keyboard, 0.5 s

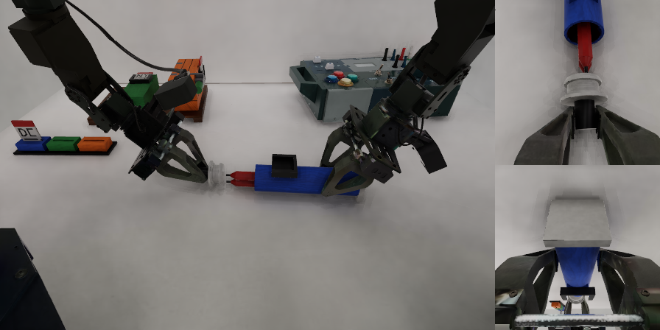R 124 299 361, -49 87 4, -9 0 -100, 43. L -81 298 382, 70 71 -5, -8 1 -100, 17. Camera 324, -1 60 80, 100 1 0

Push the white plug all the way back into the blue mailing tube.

R> x11 L> d27 s2 x15
